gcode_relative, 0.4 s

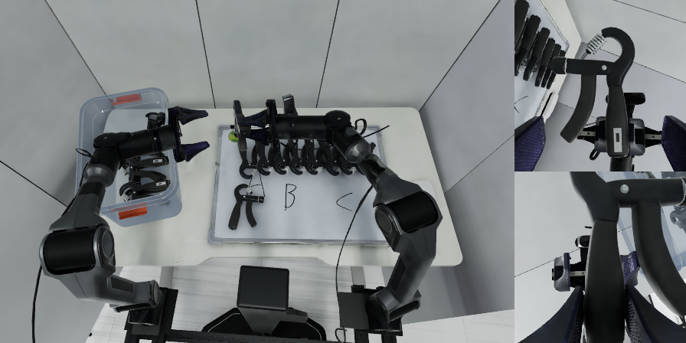R 378 55 325, 11 98 -16, -36 -11 -93, 29. L 378 164 313, 46 -86 -24, 39 -5 92, 84. Camera -89 6 961, 47 2 -88, 3 -100 -1

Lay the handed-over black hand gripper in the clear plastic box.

T1 G91 G1 X0.0 Y0.0 Z0.0 A-0.1 B-0.1 C0.2 S0.0
T2 G91 G1 X0.2 Y-0.4 Z-0.7 A0.0 B0.2 C0.0 S84.4
